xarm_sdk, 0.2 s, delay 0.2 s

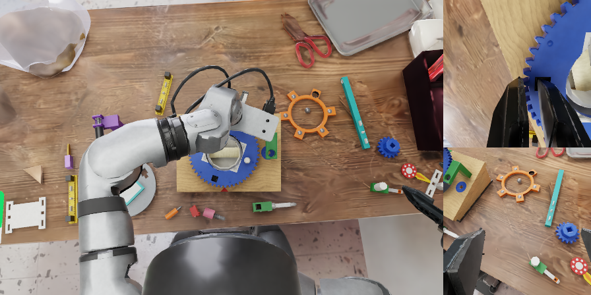R 165 -349 203, 71 41 -58, 44 -89 -8, 80. L 321 -30 110, 19 -18 -97, -89 38 -24, 12. Camera 106 9 737, 24 -1 -97, -5 -100 0
right.set_servo_cartesian([165.4, -349.2, 203.0, -172.0, -54.2, 20.0])
right.set_gripper_position(850)
left.set_servo_cartesian([320.8, -29.8, 110.4, -165.9, -5.0, -114.5])
left.set_gripper_position(125)

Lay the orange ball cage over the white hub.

right.set_servo_cartesian([196.8, -326.1, 167.3, -165.6, -57.3, 18.6])
left.set_servo_cartesian([311.5, 8.1, 139.0, -163.2, -6.1, -121.2])
left.set_gripper_position(0)
